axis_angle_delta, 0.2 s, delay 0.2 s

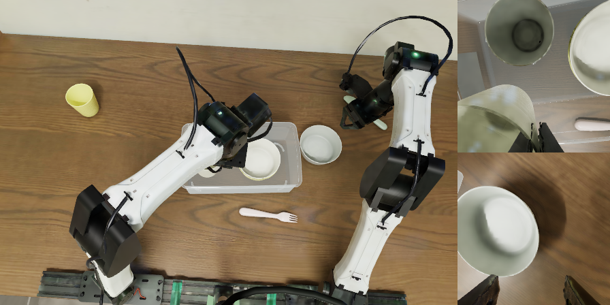R 447 -306 129, -1 24 -97, 59 -78 -20, 46. L 306 29 171, 21 7 -98, -7 -99 -9, 7. Camera 23 6 907, 37 1 -93, 6 -100 2

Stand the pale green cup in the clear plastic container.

right position: 0.4 0.3 -2.6; rotation: 0.62 -0.06 0.78 3.8; gripper: 4.7
left position: -0.2 0.4 1.0; rotation: -0.30 -0.80 0.52 3.4; gripper: 0.0
